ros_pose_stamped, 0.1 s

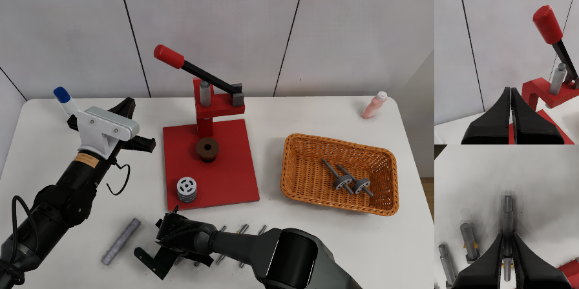R 195 73 15, 8 -6 -100, 62 79 0, 10. L 387 164 375, 94 -33 -13, -33 -94 0, 0. Camera 6 5 927, 47 -1 -88, -2 -100 0
right_pose: {position: {x: 0.1952, y: 0.0732, z: 0.0149}, orientation: {x: 0.327, y: 0.944, z: -0.015, w: 0.045}}
right_gripper: {position: 0.0099}
left_pose: {position: {x: 0.3872, y: 0.1639, z: 0.3749}, orientation: {x: 0.739, y: -0.127, z: 0.652, w: 0.111}}
left_gripper: {position: 0.0000}

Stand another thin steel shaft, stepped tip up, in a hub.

right_pose: {position: {x: 0.1922, y: 0.0739, z: 0.0367}, orientation: {x: 0.327, y: 0.944, z: -0.012, w: 0.044}}
right_gripper: {position: 0.0000}
left_pose: {position: {x: 0.3874, y: 0.1640, z: 0.3749}, orientation: {x: 0.740, y: -0.127, z: 0.652, w: 0.111}}
